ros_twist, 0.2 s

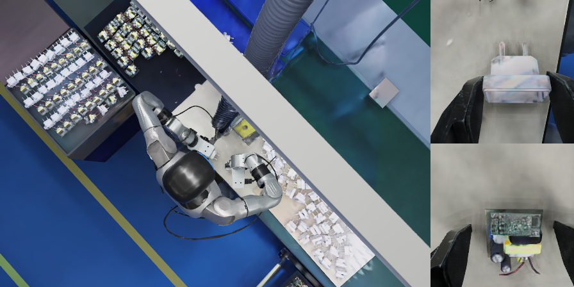R 161 -77 15, -7 -7 -100, -73 68 0, 61. L 123 39 27, 17 -66 -73, -96 -27 1, 43. Camera 74 -35 1514, 6 6 -100, 72 -69 0

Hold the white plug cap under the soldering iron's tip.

right_twist: {linear: {x: 0.000, y: 0.000, z: 0.000}, angular: {x: 0.00, y: 0.00, z: 0.00}}
right_gripper: {position: 0.060}
left_twist: {linear: {x: -0.002, y: 0.000, z: -0.024}, angular: {x: 0.01, y: 0.00, z: 0.00}}
left_gripper: {position: 0.032}
